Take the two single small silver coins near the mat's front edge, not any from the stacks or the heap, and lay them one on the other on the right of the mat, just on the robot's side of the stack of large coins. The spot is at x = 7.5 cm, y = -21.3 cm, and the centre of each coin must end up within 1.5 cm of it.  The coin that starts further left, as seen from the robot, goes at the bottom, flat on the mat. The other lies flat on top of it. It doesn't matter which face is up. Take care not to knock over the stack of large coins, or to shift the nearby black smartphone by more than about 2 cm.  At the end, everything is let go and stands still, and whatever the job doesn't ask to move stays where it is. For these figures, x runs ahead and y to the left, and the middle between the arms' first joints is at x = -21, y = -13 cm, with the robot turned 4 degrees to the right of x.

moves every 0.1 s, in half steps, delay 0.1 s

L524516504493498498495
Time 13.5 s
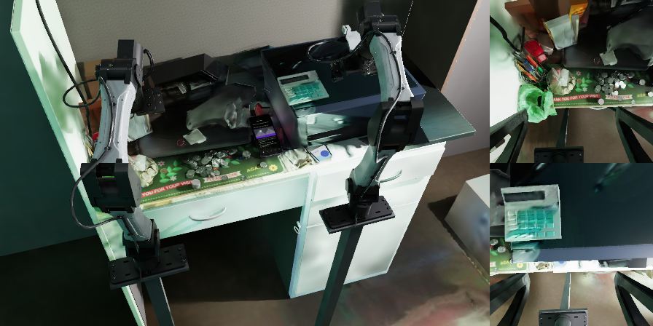C548 R582702517489590543597501524098 L437697474486588546596500529098

L548534508486498495495
L563550511482496495492
L564554513480492495492
L558550513482490497492
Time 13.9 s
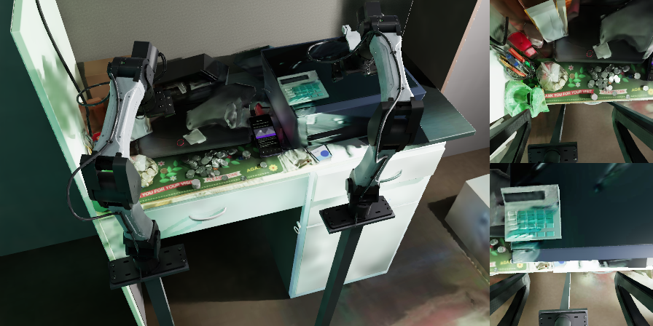C548 R582702517489590543597501524098 L447704476490592538596499527087

L558548513485490498492
L558550513487490497492
L558548515487490499492
L559550517487490499492
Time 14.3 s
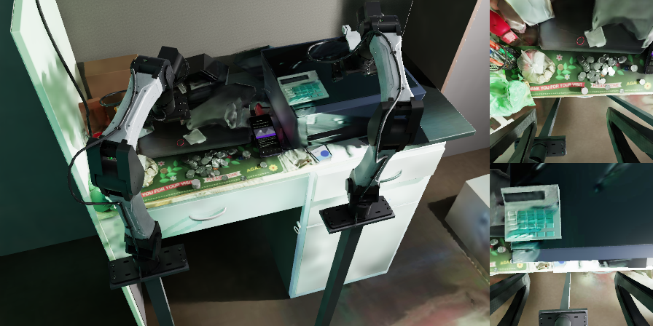C548 R582702517489590543597501524098 L457712478492595529596500529076

L560552521487492497492
L557552519489492497492
L559554517489492497492
L564556515486494495492
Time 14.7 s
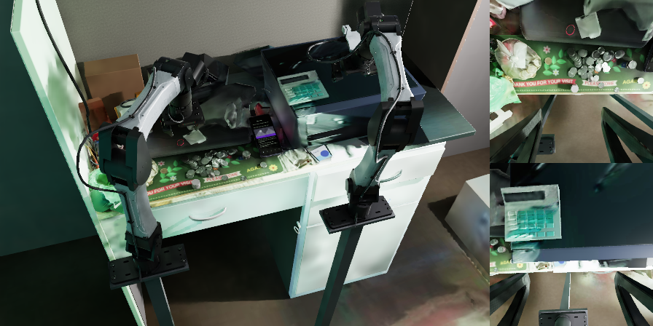C548 R582702517489590543597501524098 L466720481492597522595501532065

L564558513486494495492
L562562514486494494492
L561562512488494493492
L559562511486496494492
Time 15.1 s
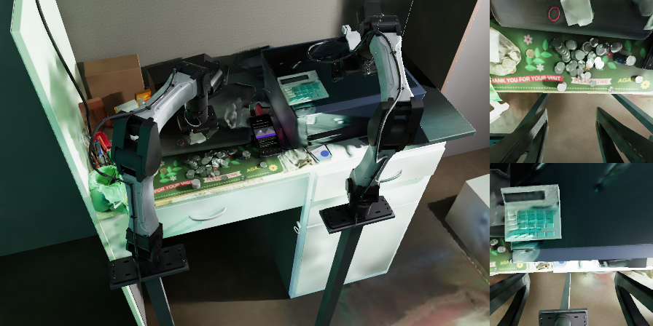C548 R582702517489590543597501524098 L476731484493599513594502534051

L555568505484496494492
L553574504484496494492
L548572501486496494492
L540572495486498494492
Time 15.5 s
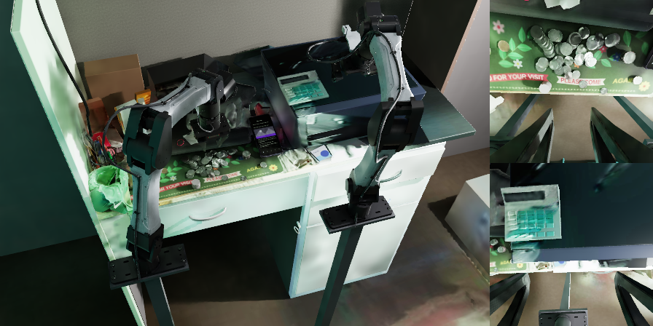C548 R582702517489590543597501524098 L484742486496600506594502535039

L531566493486498495495
L527558493489498497500
L523548492491500498500
L519538493493500498500
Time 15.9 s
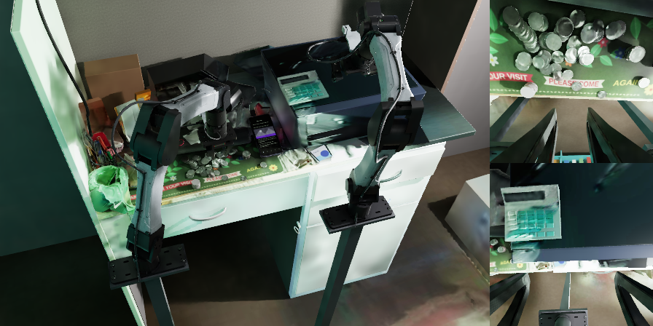C548 R582702517489590543597501524098 L488751485498600501593502536035

L515532494
L513530494
L510530493
L509528493
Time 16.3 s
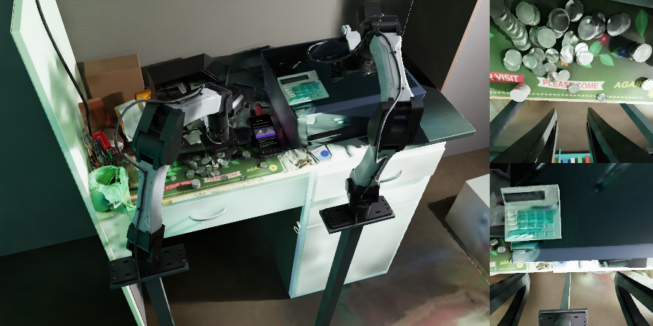C548 R582702517489590543597501524098 L490755485499600499593501537035

L509528493
L509526493
L509524493
L507518494
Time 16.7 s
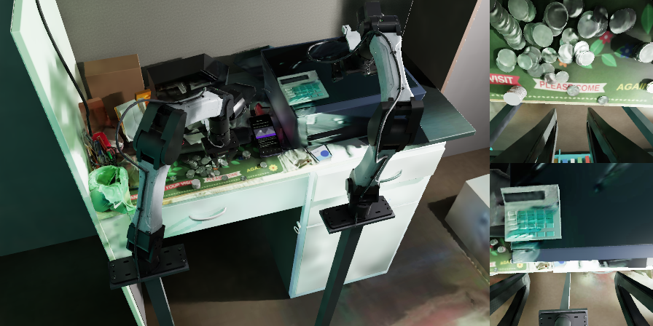C548 R582702517489590543597501524098 L490758485499600499593501537035

L505514496
L505510496
L505510496
L505510496
L505510496
L505510496
L505510496
L505510496
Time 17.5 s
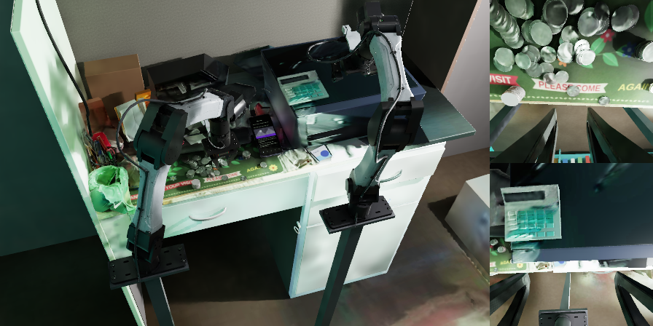C548 R582702517489590543597501524098 L490759484499600499593502537035

L504506499
hold
hold
hold
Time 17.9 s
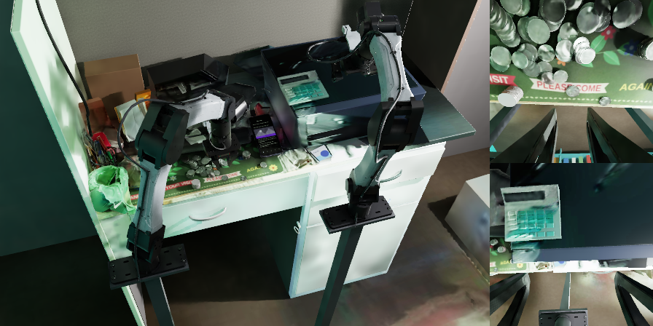C548 R582702517489590543597501524098 L491760484498600498593502536035

hold
L501512498
L503524495
L502536491
L501542489
L501542489
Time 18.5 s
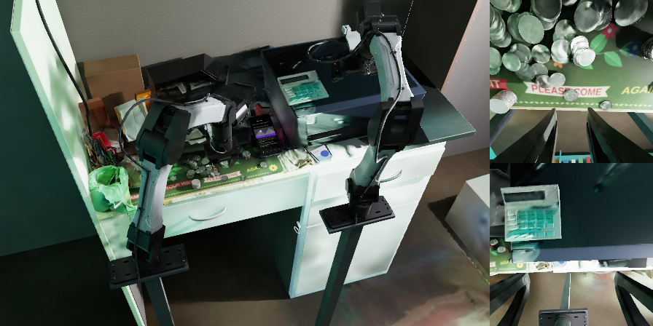C548 R582702517489590543597501524098 L492764484499600499593501536035

L499536490
L500526492
L499520496
L499518498
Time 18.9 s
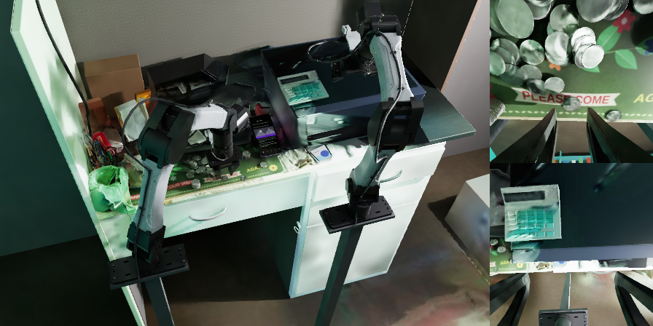C548 R582702517489590542597501524098 L492770483499600499593502536035

L498516499
L497516497
L497514497
L497514497
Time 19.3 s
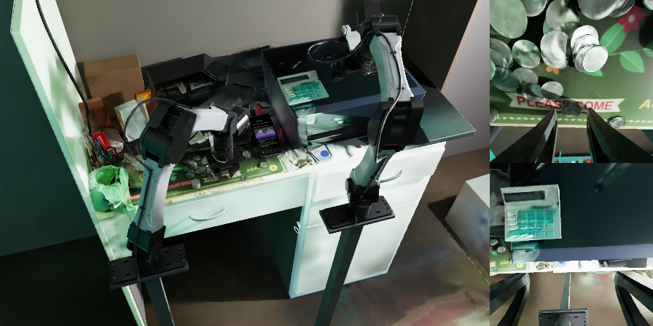C548 R582702517489590542597501524098 L492772483499600499593502536035

L497516497
L497514497
L497514497
L497514497
L497514497
L497514497
L497514497
L497514497
L497514497
L497514497499500502495
L497514497499500502495
L497514497498500501492
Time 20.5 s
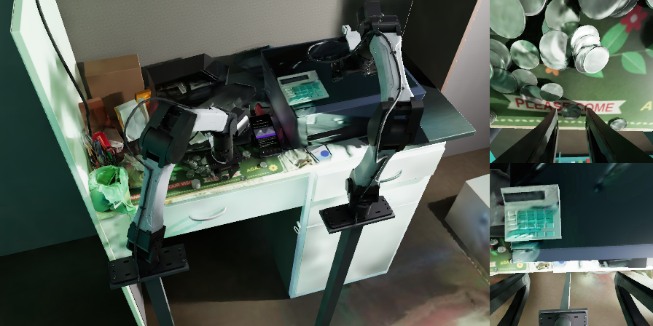C548 R582702517489590542597501524098 L492772483499600499593501536031

L499514496498500501492
L496514495498500501492
L498514494496500501492
L498514494496500501492
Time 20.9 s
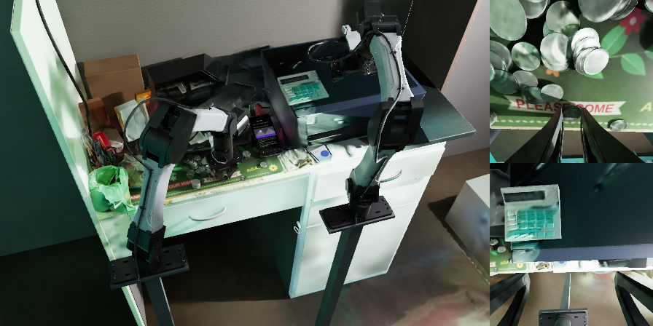C548 R582702517489590542597501524098 L492772483498600500593501537021

L498514494496500501492
L498514494496500501495
L498514494496500501495
L504492501496500501506
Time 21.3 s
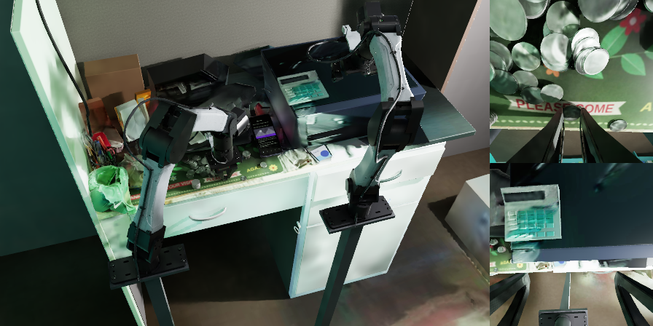C548 R582702517489590542597501524098 L492772483498600500593502537020

L510470507
L514436515
L517402522
L537408550510500493500
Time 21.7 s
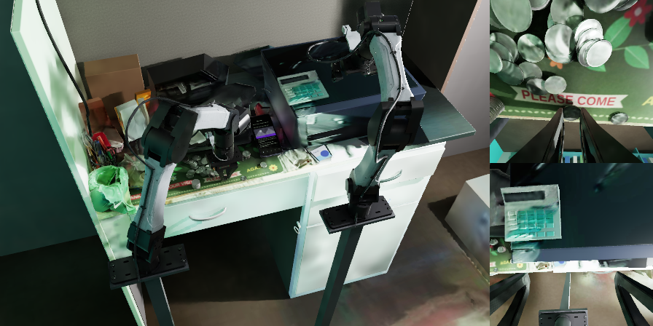C548 R582702517489590542597501524098 L492769482496600494593506536020

L550428569512500492500
L555452572509500495500
L554480566
L556492567
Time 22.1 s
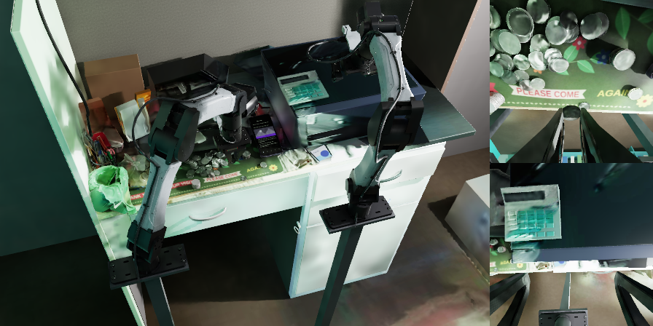C548 R582702517489590542597501524098 L499760491498600496593503536020

L554492568507500496500
L548510545507500496500
L539520522505500496500
L530520510
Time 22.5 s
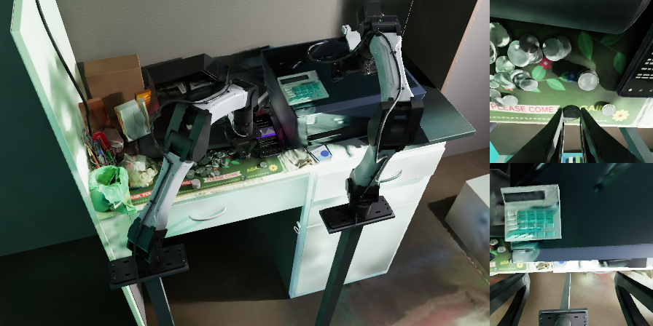C548 R582702517489590542597501524098 L507763499497600496593504536020

L525520508
L517514508507498496500
L511510503506498498500
L503512495
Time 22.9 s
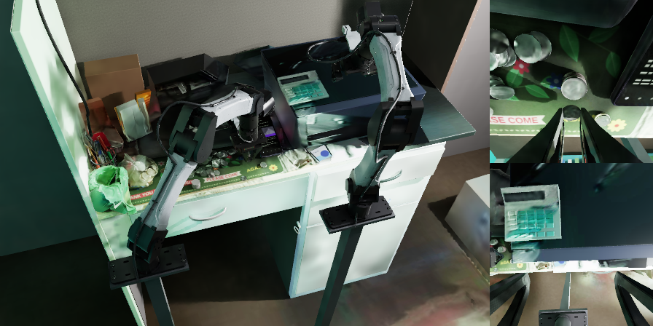C548 R582702517489590542597501524098 L511769499498600497593502536020

L502508499
L498510501
L494512502
L494512502
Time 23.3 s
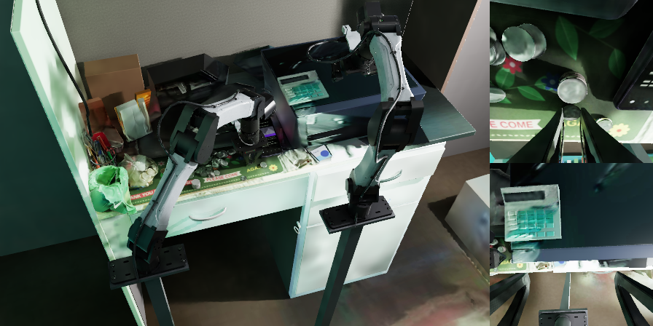C548 R582702517489590542597501524098 L512771499499600498593502536020

L496512501
L494514502
L494510500
L494508500
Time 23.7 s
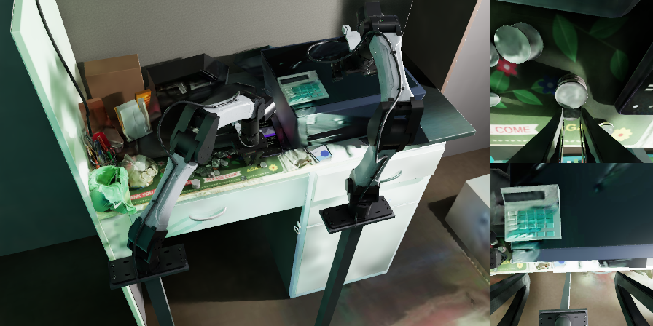C548 R582702517489590542597501524098 L512772499499600498593501536020

L494508500
L494508500
L494508500
L494508500
L494508500
L494508500
L494508500499500502514
L494508500499500502509
L489508499
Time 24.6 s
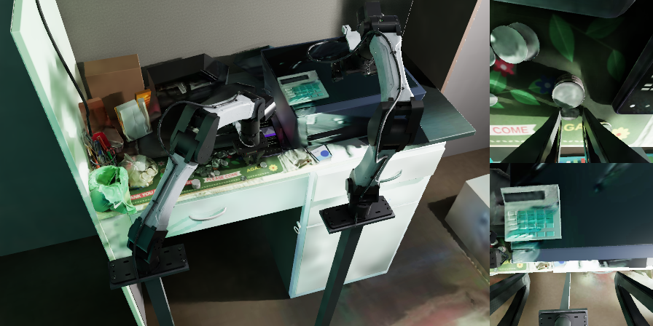C548 R582702517489590542597501524098 L513772499500600499593500536028

L485508500
L487508499
L487508499
L487508499
L493486506
L499464513
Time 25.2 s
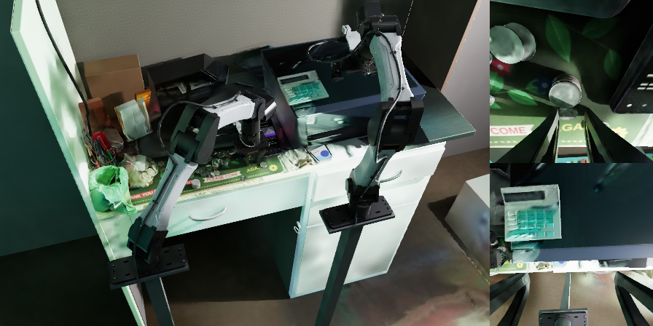C548 R582702517489590542597501524098 L513772499500600498593501536030

L503436518
L506410523509498495500
L489414499511498495507
L472426475511498495507
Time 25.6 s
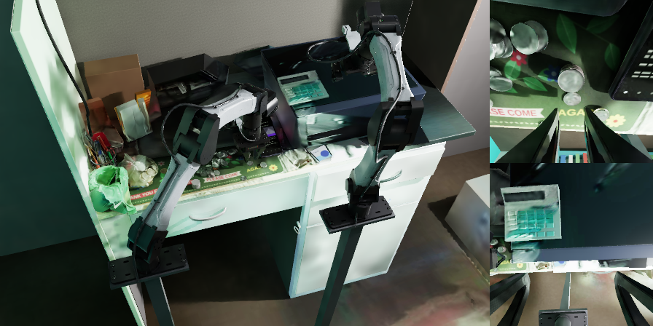C548 R582702517489590542597501524098 L512766498497600494593505536032

L469434469509498495500
L470440465512500492500
L467460455512500492500
L467470455509500495500
